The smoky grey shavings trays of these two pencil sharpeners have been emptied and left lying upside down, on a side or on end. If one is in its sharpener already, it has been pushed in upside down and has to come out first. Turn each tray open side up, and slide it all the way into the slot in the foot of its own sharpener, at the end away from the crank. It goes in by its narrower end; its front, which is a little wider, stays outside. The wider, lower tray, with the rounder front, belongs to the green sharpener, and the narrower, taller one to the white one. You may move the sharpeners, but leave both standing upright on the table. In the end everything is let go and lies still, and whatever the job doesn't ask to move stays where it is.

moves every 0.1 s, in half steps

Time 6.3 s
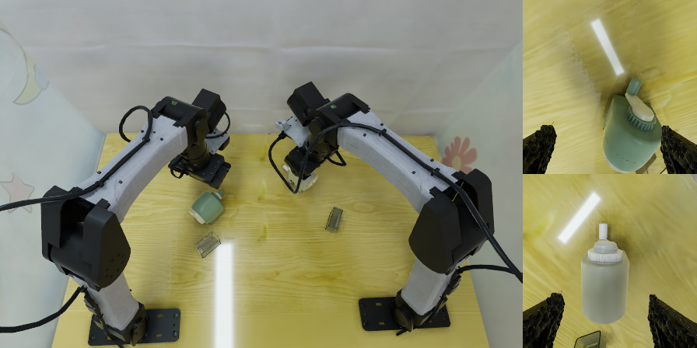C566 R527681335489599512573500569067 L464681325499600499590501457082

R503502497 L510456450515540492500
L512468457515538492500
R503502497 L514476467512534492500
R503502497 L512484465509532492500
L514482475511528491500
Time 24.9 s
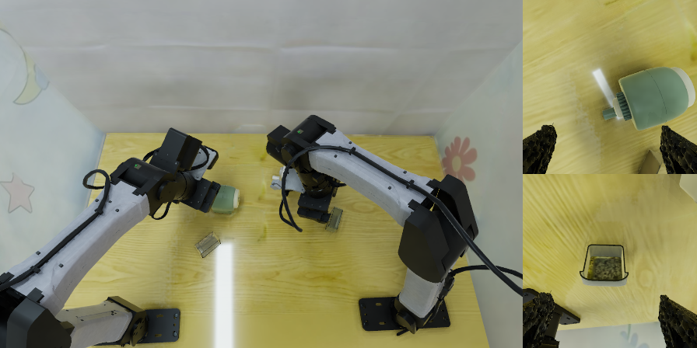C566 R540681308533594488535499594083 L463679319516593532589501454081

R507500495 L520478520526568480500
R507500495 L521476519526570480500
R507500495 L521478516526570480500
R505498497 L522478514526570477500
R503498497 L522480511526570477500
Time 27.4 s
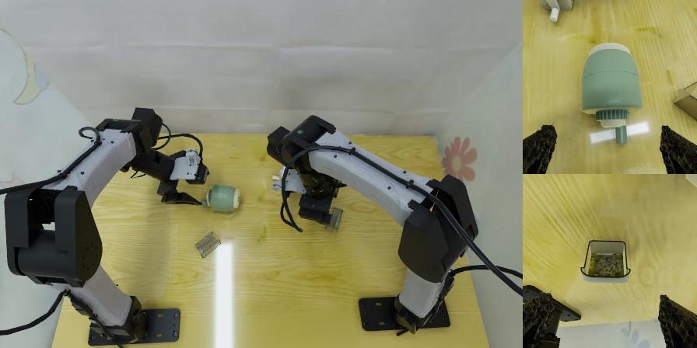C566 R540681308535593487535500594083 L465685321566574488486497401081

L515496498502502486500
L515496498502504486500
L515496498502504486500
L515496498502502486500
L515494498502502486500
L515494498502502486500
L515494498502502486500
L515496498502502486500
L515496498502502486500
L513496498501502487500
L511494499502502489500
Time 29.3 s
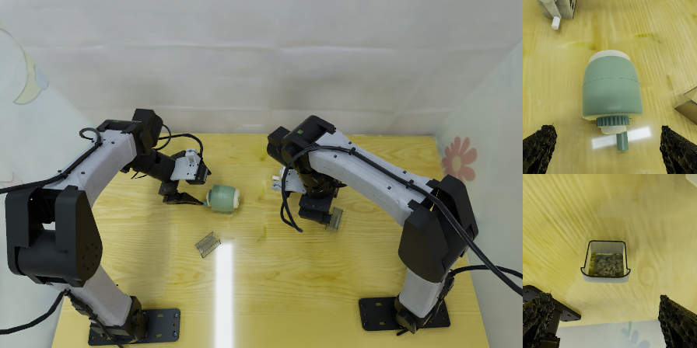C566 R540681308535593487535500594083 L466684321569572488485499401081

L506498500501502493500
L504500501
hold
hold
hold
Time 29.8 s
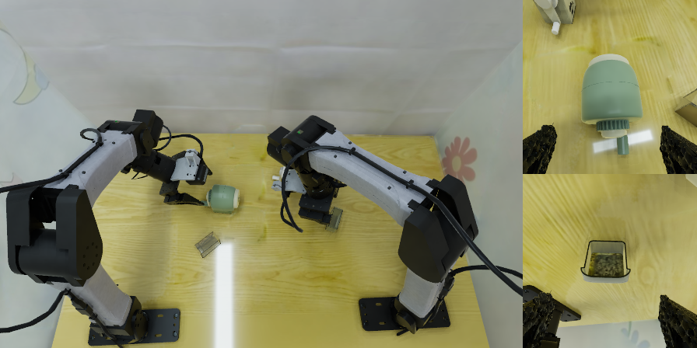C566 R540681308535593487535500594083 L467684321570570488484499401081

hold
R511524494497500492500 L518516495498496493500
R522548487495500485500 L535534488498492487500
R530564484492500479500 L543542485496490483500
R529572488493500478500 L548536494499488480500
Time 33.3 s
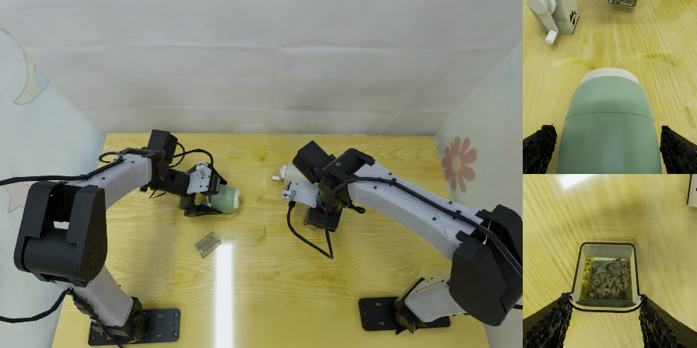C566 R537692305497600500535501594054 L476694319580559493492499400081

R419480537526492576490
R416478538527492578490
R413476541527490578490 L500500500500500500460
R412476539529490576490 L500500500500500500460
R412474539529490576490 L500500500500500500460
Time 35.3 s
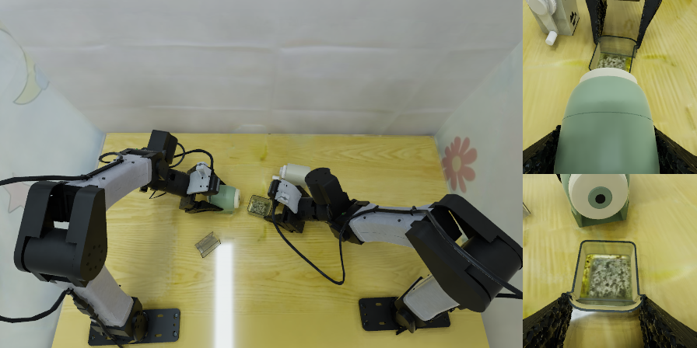C566 R504700313421559520529507596054 L476694319581559493492499400062

R470458524514498515490 L499506501
R477464520513498512490 L499506501
R481468515513498512490 L499506501
R481468515513498512490 L500506500
R481468515513498512490 L499506501
R481468515513498512490 L497506500
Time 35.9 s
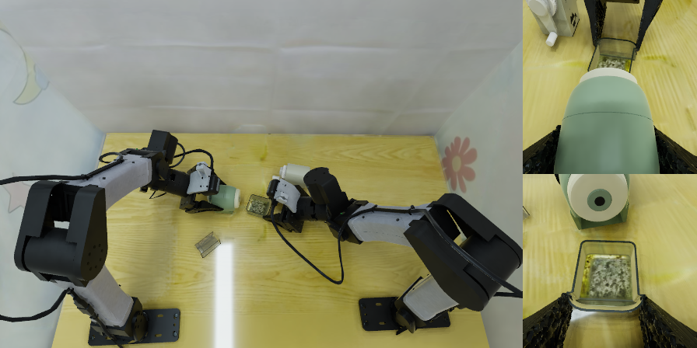C566 R504700313422559520529506596054 L477694319581558493492499400063

R481468515512498513490 L497506500
R481468515512498513490 L497506500
R482468514511498512490 L497506500
R484470512509498511490 L497506500
R484470512510498509490 L497506500
R484470512510498509490 L497506500
R484470512510498509490 L497506500
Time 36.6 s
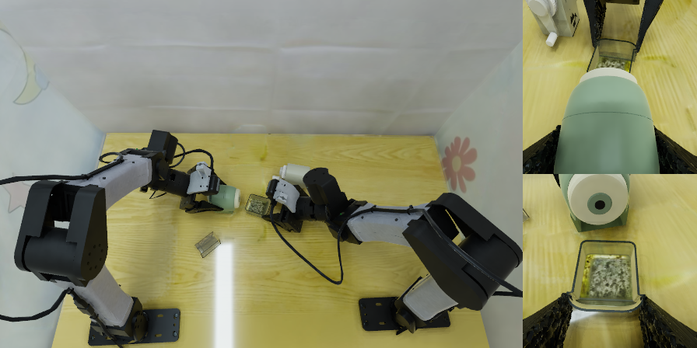C566 R503700313421558520529506596054 L477694319581558493492499400063

R485470514509498511490 L497506500
R485470514509498511490 L497506500
R487470512509498511490 L497504500
R487472512509498511490 L497504500
R487472512509498511490 L497504500
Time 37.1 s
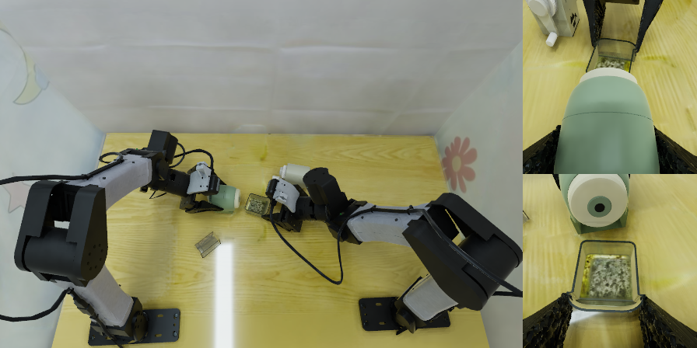C566 R503699314421557521529505596054 L477694319581558493492499400063

R488474511508498509490 L497504500
R488474511508498509490 L497504500
R489476509508498509490 L497504500
R489476509508498509490 L497504500
R489476509508498509490 L497504500
R489476509506498508490 L497504500
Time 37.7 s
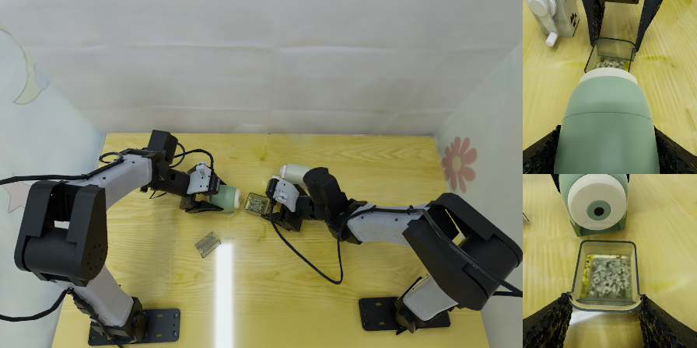C566 R503699314420557521529505596054 L477694319581558493492499400063

R489478509506498508490 L497504500
R491480508505498507490 L497504500
R491480508505498507490 L497504500
R491480508505498507490 L497504500
R491480508505498507490 L497504500
R491480508505498507490 L497504500
R492480506505498507490 L497504500
R492482506505498507490 L497504500
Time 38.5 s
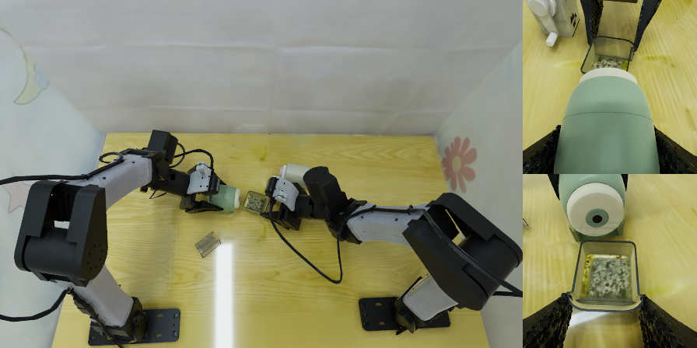C566 R502698315420555522529504596054 L477694319581558493492499400063

R495486503 L497504500
R496490502 L497504500
R497492500 L497504500
R497492500 L497504500
R499494499 L497504500
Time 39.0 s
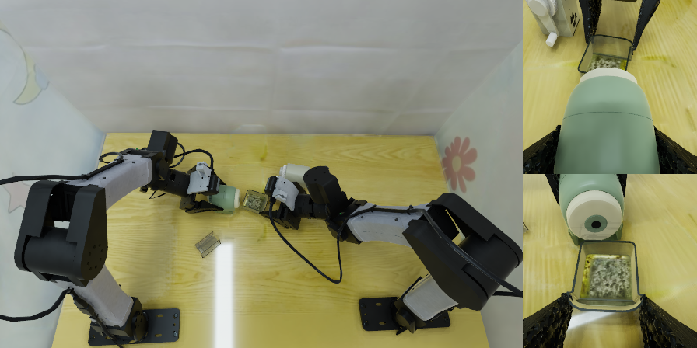C566 R502697315419554523529503596054 L477694319581558493492499400063

R499494499 L497504500
R499494499 L497504500
R499494499 L497504500
R499494499 L497504500
R499494499 L497504500
R499494499 L497504500
R497494497 L497504500
R497496497 L500504500
R497500497500498500490 L500504500500500500490
R496502499 L500504500
R496504499499498499490 L500504500
R496506499 L500504500
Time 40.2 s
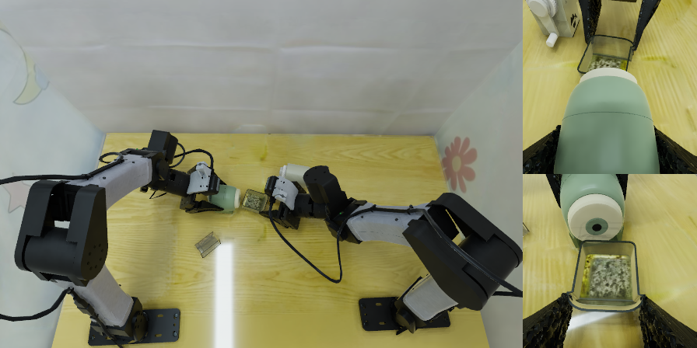C566 R501696315418553523528503596054 L477694319581558493492499400063

R497510497 L500504500
R497516495496498496490 L500504500
R497518495496498496490 L500504500
R497516495496498496490 L500504500
R497518492496498496490 L500504500
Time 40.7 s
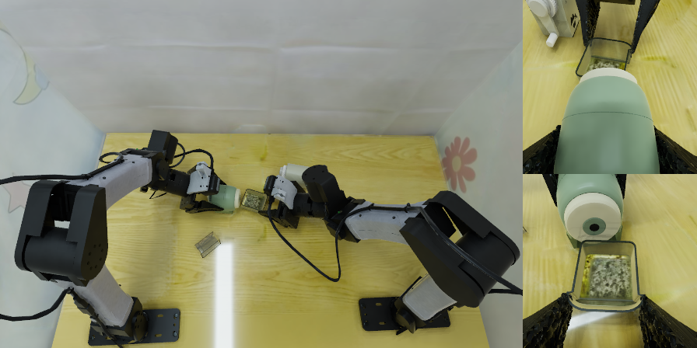C566 R501697316419554522528503596054 L477694319581558493492499400063

R492522491496496496490 L500504500
R487526491494494495490 L500504500
R483522493496494496490 L499504501
R481514494497494497490 L500504500
R481510494499494499490 L500504500
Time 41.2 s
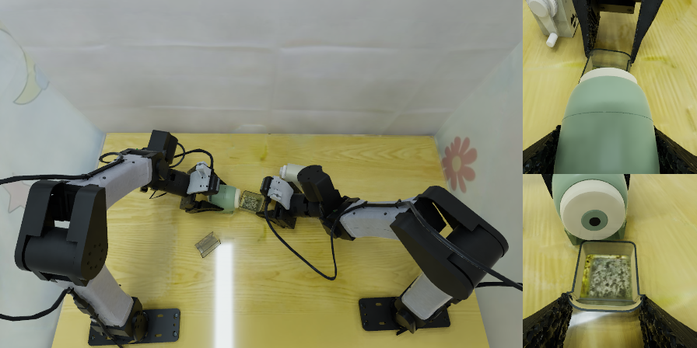C566 R499700316419556520527504596054 L477694319581558493492499400063

R478506494499494499490 L500504500
R477500496500494500490 L500504500
R474498496500494500490 L499504499
R473496495501492501490 L500504497
R471492493503492503490 L503504497
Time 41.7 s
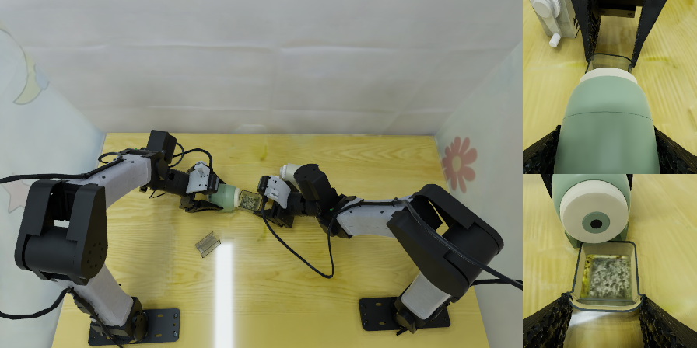C566 R498700316420556520526504596054 L476694319582557493492499400063

R473490492502492504490 L501506496
R471488493502492504490 L501506496
R471490493502492504490 L501506496
R470490492502492504490 L501506496
R477494490502492504490 L500506494
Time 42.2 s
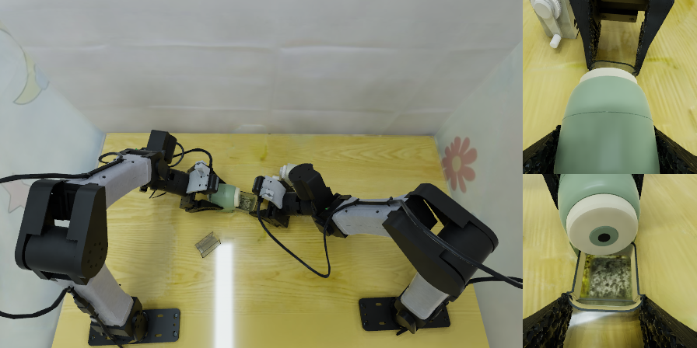C566 R495700316419556518524503597054 L477694320582557494492500400063

R482494490502494504490 L500506494
R484496488500494503490 L500506494
R484496485500494503490 L500506494
R485496487500492503490 L500506494
R485496484500492503490 L500506494
R481498486500492503490 L500504494
R478498486500492503490 L500504494
R478498489500486503490 L500504494
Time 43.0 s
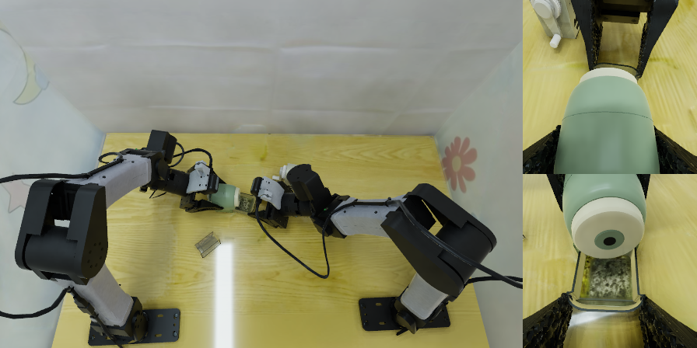C566 R494700315419556518524503597054 L477694320582557494493499400063

R477498490500482503490 L500504494
R476498494499478501490 L500504494
R476496497497474500490 L500504494
R484496494497478500490 L500504494
R487496491496478502490 L500504494
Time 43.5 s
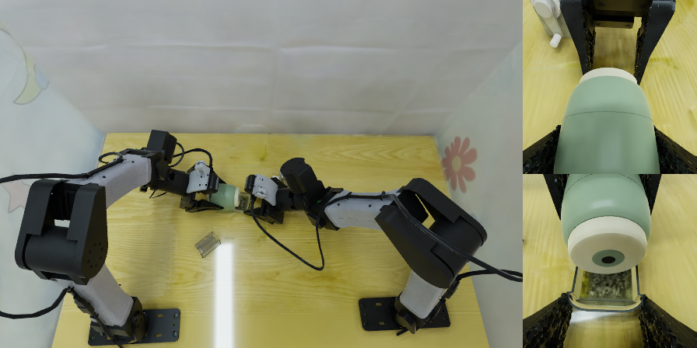C566 R491700317418556512516502599054 L477694320582557494493499400063

R487496494496478502490 L500504494
R487496497496478502490 L500504494
R490496494496482502490 L500504494
R494496492497488503490 L500504494
R495498490497490503490 L501504496
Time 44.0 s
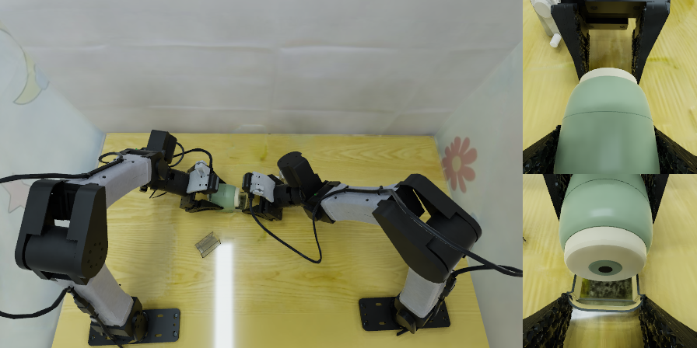C566 R489700317418557507510503599054 L477694320582557494493499400063

R495496490497490503490 L501502496
R497496492497490503490 L500502494
R497496492497492503490 L500502494
R497498492497492503490 L500504494
R497498492497492503490 L500504494
R497498492497492503490 L500502494
R497498492497492503490 L500504494
R497498492497492503490 L500504494
R497496492497492503490 L500502494
R497496492497494503490 L500502494
R498496490499494501490 L500504494
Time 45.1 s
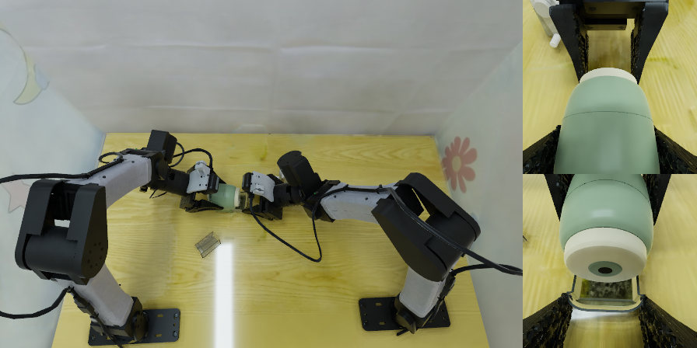C566 R489700317418557506509503600054 L477694320582557493493499400063

R498496490 L500502494
R497496492 L500502494
R493500496499496501490 L500502497
R489504501500498500490 L500500500500500500490
R484504500
R483504501
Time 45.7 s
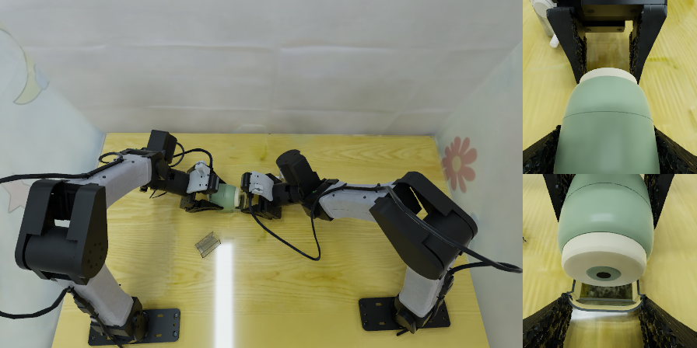C566 R488700318417556505507502600054 L477694320582557493493499400063

R483502501
R482502503
R485502502
R487502502
R492502501499506499514
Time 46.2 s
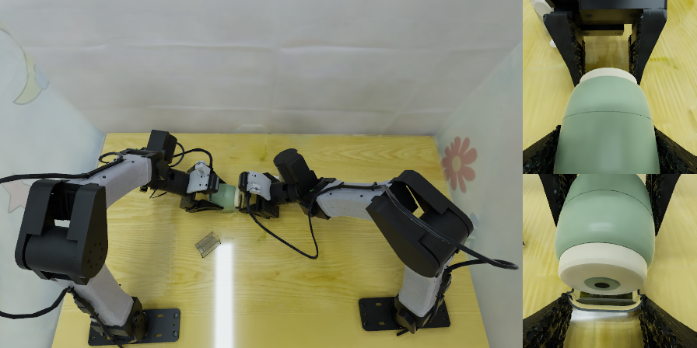C566 R487700318417556504506502600054 L477694320582557494493499400063

R492502501499506499514
R494502500500506497512
R499508501500506497500
R506512502501506496500
R506512502501506496500
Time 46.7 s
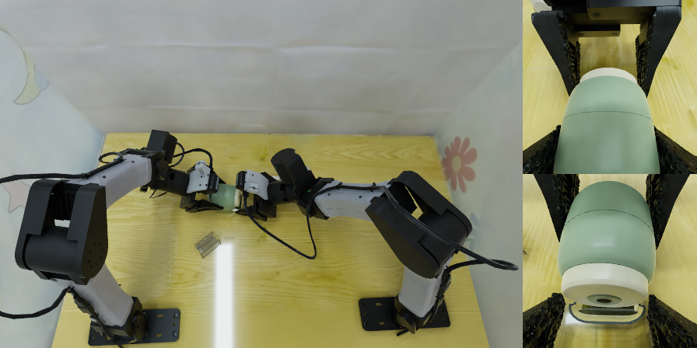C566 R485698318416555503506503600066 L477694320582557494493499400063

R530516497501512496500
R552520490501520499500
R574524486501526499500
R583512488504532501500
R559502499504526501500
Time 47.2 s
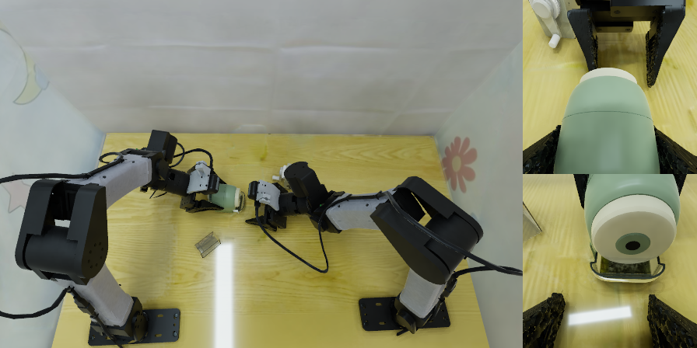C566 R493702312416553507511504599066 L477694319582557493492499400063

R541498515506524500500
R524498524505520497500
R524500521507516495500
R525502517505516494463
R525502517505516494463
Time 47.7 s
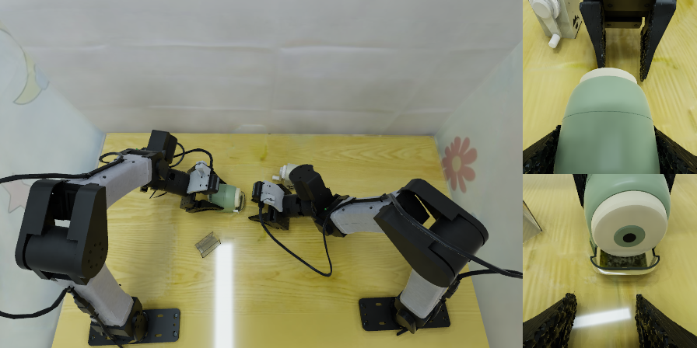C566 R494701313415552510514504599039 L477694319582557493492499400063

R525504517505516494482
R525502517505514494500
R524502516505514494500
R525504514505514494500
R510504519505510494500
R494506522505506494500
R479506527505502494500
R470514524504498493500
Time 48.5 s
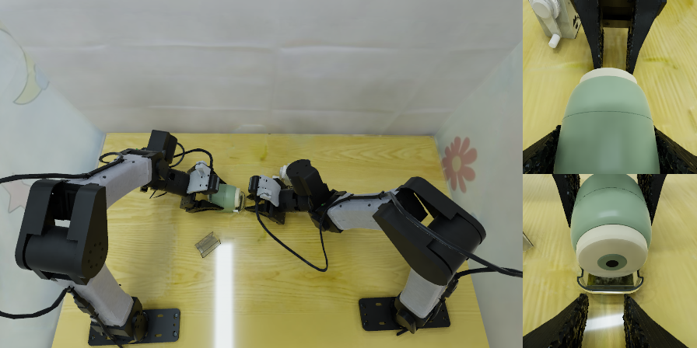C566 R490698317414549512514501599030 L477694319582557493492499400063

R471528512499496489500
R472536499496496486500
R467534492496496486500
R457522494498496490500
R464508498502498494500
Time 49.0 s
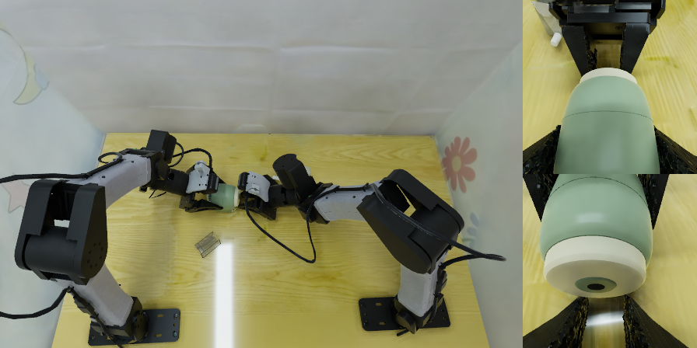C566 R485702319416553507511505599030 L476694320582557494493499400063

R470500498507498498500
R493500493507498498535 L507500495
R511498491507498498535 L508500497
R530498481504506498518 L508498497500502500522
R557498481504514498500 L508496497500502500522
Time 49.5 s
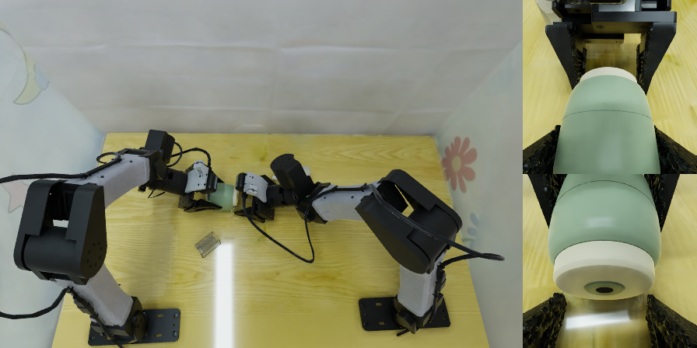C566 R485702317416553507510504599064 L475695320581559494494499400073

R577486477504526493500 L508496497500502500519
R581474478503534487500 L508484499501502493500
R581460487503542481500 L497464503501500496500
R583458485498546475500 L483448504503502500500
R570488487494538473500 L469430505502502507500
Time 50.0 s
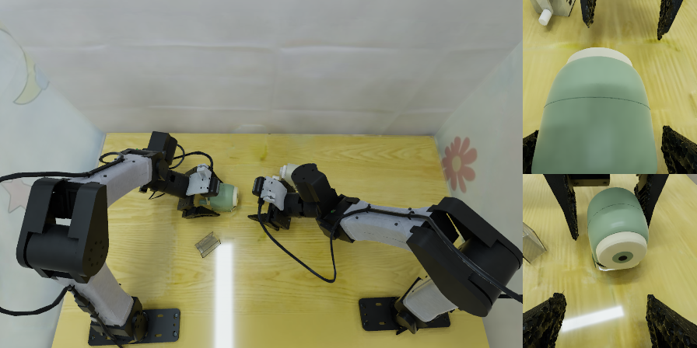C566 R495690312417553520523500597064 L474697319576564492492497400083

R556522488491530474500 L462412509505500510500
R549552493490522475500 L471416509506500505500
R546556493489518477500 L473416500506500502500
R539544495493516481500 L477418499503500503500
R535538496495514482500 L476418500504500501500
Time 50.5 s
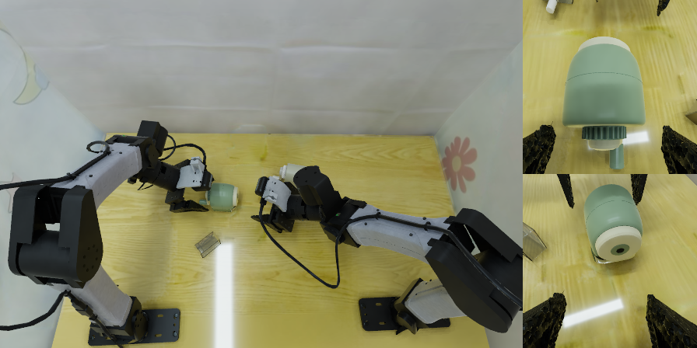C566 R497690312421557523529501596064 L467692320569572491492496400083

R535536496496514483500 L479416503507498501500
R534536495496512483500 L484422500507498498500
R532534497496512483500 L497436497505498494500
R534534495495512485500 L508446499505498488500
R532534497496512486500 L514454502505498486500
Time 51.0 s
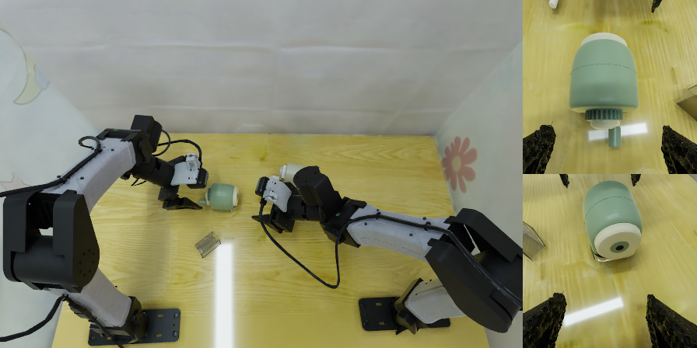C566 R498690312421557523529502596064 L464689320566575492492496400083

R532532497498512485500 L518458500505498483500
R532532497498512485500 L523462501506498481500
R532534497498512485500 L521462500506498481500
R531532495496512486500 L519460503506498481500
R532534497496512486500 L519456506506498481500
R531532495496512486500 L519454506506498481500
R531532495498512485500 L519454506506498481500
R532532497498512485500 L519454506506498481500
R532532497498512485500 L519454506506498481500
R531534495498512485500 L519454506506498481500
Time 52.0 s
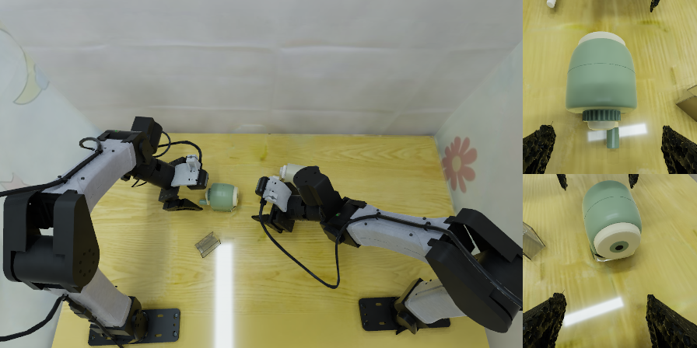C566 R498690312421557523530502596064 L465689320566574491492496400083

R531532495496512486500 L519456506507498483500
R531532495496510486500 L516460506506498484500
R531532495496510486500 L512468505505498488500
R531532495498510485500 L509478505502498491500
R531532495496510486500 L507480504501498493500
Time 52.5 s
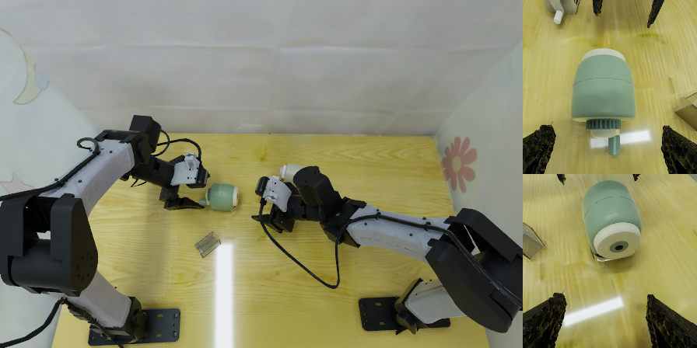C566 R498690312421557523530502595064 L466686320570572493492498400083

R531532495496510486500 L507482504502498494500
R531532495498510485500 L507482504502498494500
R531532495498510485500 L507482504502498494500
R531532495496510486500 L507482504502498494500
R531532495496510486500 L506482505502498494500
R531532495496510486500 L504484504502498494500
R531532495496510486500 L504486504
R531532495496510486500 L504486504
R528528498498510487500 L504486504
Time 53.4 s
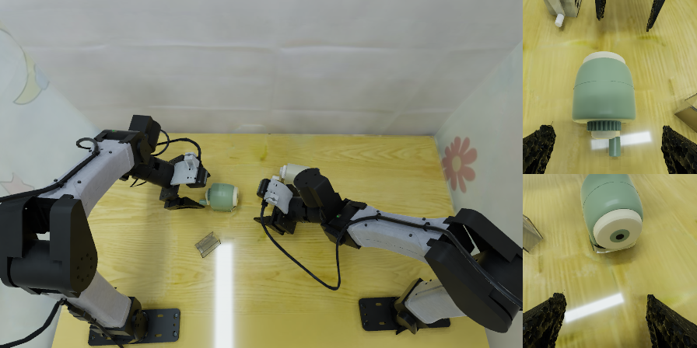C566 R500693311424560524531502595064 L466685320570571493492499400083

R521516500499508492500 L504486504
R511504502501506496500 L504486504
R506498502 L504488504
R504496504 L504488504
R503496503 L503492503
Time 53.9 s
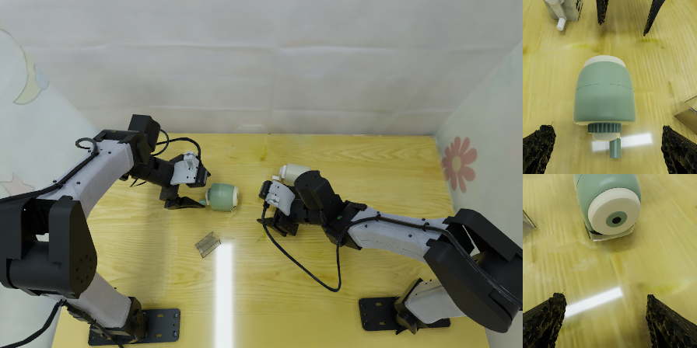C566 R501695311426562525533502594064 L467684320571570494492499400083

R504496501 L502494504
R504496501 L502494504
R504496501 L502494504
R503496500 L502494504
R504496501 L500496503
R501496501 L500496503
R501496501 L500496503
R501496501 L503496503
R501496501 L503496503
R501496501 L500496503
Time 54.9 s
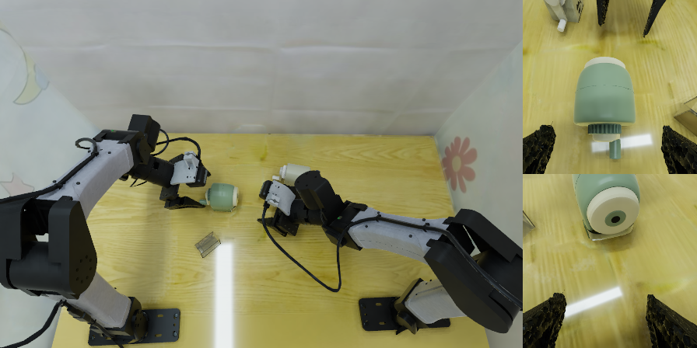C566 R501695311426563525534501594064 L467684320571570494492499400083

R501494501 L500496503
R526482489500508494511 L503476487502508513500
R551470479497514489511 L507456471503518524500
R545474479497512489506 L503462473503516524500
R554482481495518488500 L499466456501520533500
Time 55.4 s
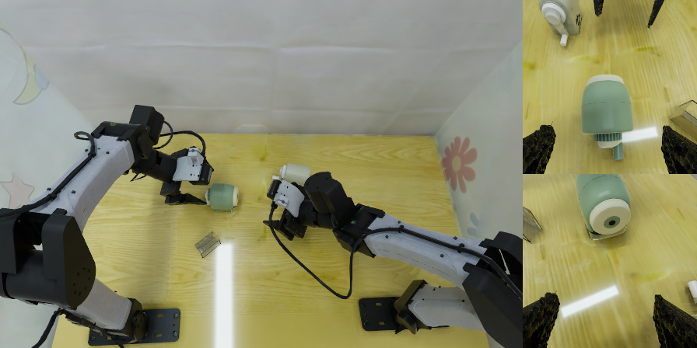C566 R506688309428563530538500592075 L469677319567574494487504401083

R570498479489524482500 L491476444497522540500
R560506481489520485500 L489486453495520536500
R566496486491524486500 L487486451501522538500
R576498490489530485500 L483494447503524542500
R565504490491524486500 L485500454501520535500
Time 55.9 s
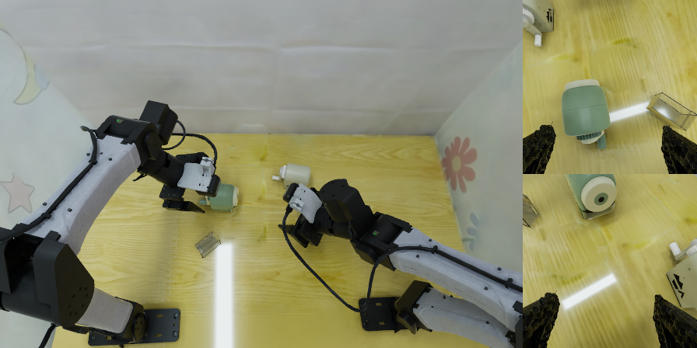C566 R517684305436568536549500587075 L471672312552584488474503403083

R573500496489530488500 L486500455504524538500
R585504498488534487500 L483502456508524542500
R572508497489528488500 L482506466508520536500
R576502495491532489500 L484504461509522538500
R583504494489534488500 L479508460511522542500
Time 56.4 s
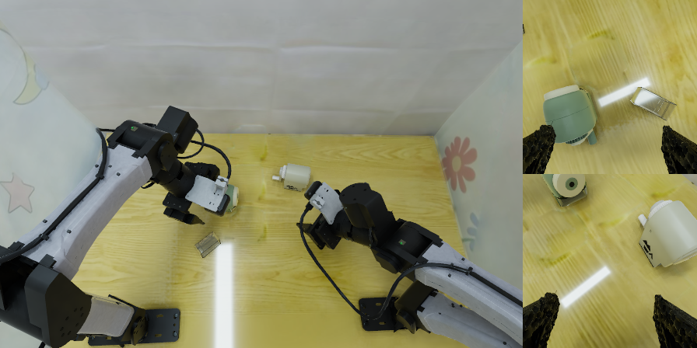C566 R529681304445571544563501578075 L472670305536592488461503408083

R569506494491528489500 L478510467508518536500
R545510497492520491500 L479510463511520539500
R523520499491510492500 L475514462512518543500
R516518500493506493500 L477518453518522548500
R511512502496504496500 L477524448519524551500
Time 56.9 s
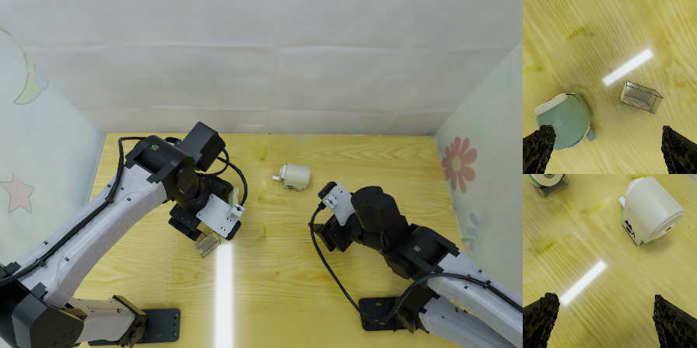C566 R535681304451573547570501572075 L475670297519598494445505416083

R510510504497504495500 L470530449521522551500
R507510504498504496500 L468534458524520551500
R507508504 L468540461528520549500
R506508505 L471542469533520548500
R504508504 L472548483534516543500
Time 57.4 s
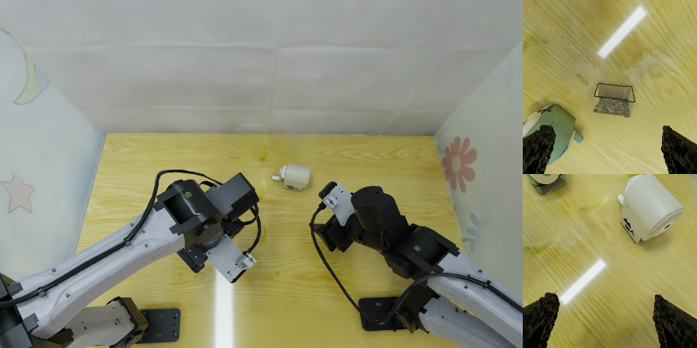C566 R536681304451574547570501571075 L475675284495600505430500429083

R504508504 L475546502535512536500
R504508504 L478542515533506529500
R504508504 L481530521528504522500
R504508504 L484526524525500517500
R504508504 L484526524521500516500
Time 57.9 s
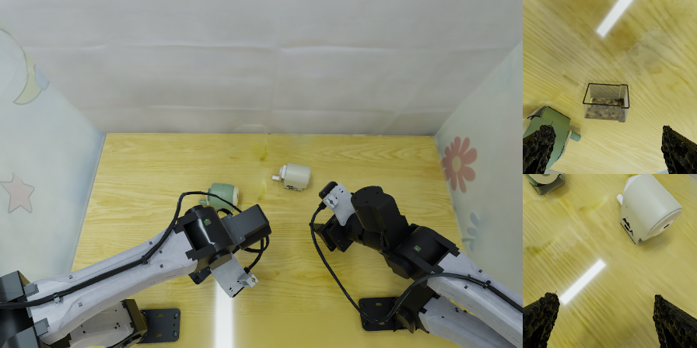C566 R536681304452574547570500571075 L474681283485598516426500432083

R504508504 L483530522518500516500
R503508503 L484530521516500515500
R503508503 L484530521515500516500
R503508503 L484530521515502516500
R503508503 L486526519514502515500
